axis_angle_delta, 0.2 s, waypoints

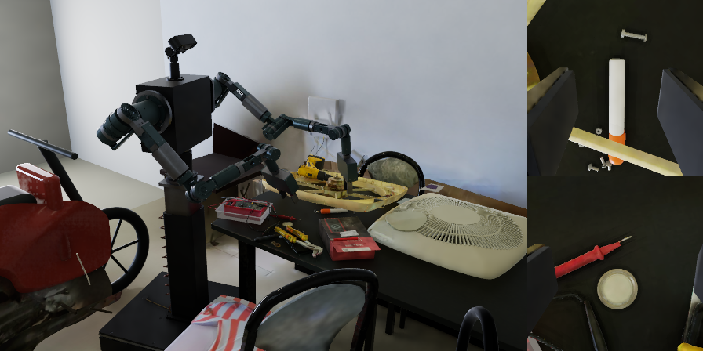R 463 84 128, 26 45 -86, 86 -51 0, 66. L 672 297 113, 9 10 -99, 47 -88 -4, 39. Camera 979 -1680 897, -32 88 -34, 94 34 0

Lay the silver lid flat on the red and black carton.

right position: -0.6 -0.2 -1.8; rotation: 0.64 -0.40 0.65 0.4; gripper: 6.5
left position: -0.2 0.4 -0.2; rotation: 0.90 0.35 0.25 0.3; gripper: 3.8
